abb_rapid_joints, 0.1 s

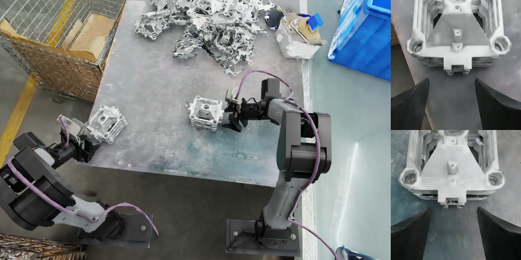R joints -1 119 68 -23 -60 -72, 395 -106 28, 16 86 -48, 99 -17 2, 59. L joints 50 96 37 -11 58 68, 275 364 30, 77 -40 -50, -47 -88 -3, 58. Camera -24 -14 875, 39 2 -92, 5 -100 1
T_ROB_R: MoveAbsJ [-1.2,119.0,68.5,-22.9,-60.2,-72.1], vmax, fine, tool0;
T_ROB_R: g_MoveTo 58.9;
T_ROB_L: MoveAbsJ [50.2,95.5,36.9,-11.0,58.0,68.2], vmax, fine, tool0;
T_ROB_L: g_MoveTo 58.2;

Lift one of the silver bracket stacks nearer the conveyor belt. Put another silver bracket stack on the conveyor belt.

T_ROB_R: MoveAbsJ [-0.6,119.6,68.0,-21.7,-58.5,-69.9], vmax, fine, tool0;
T_ROB_R: g_MoveTo 57.8;
T_ROB_L: MoveAbsJ [48.8,97.2,36.5,-9.4,57.3,65.8], vmax, fine, tool0;
T_ROB_L: g_MoveTo 58.0;
